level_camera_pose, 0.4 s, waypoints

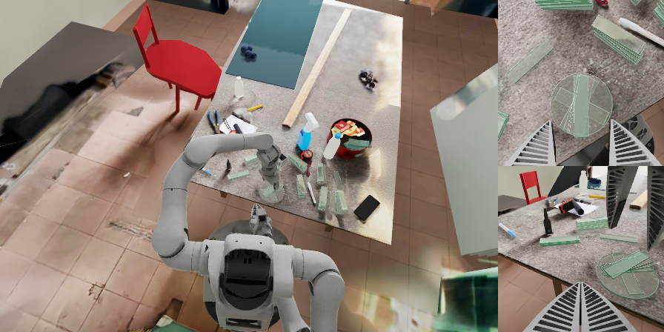R 58 1241 515, -11 53 84, 99 0 14, 0. L 130 1202 623, 10 99 9, 65 0 -76, 73. Camera 1323, 1 85 52, 100 -2 0
R515810379489553584599500514000 L533800406510599509565500424073

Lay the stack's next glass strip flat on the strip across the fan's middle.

done
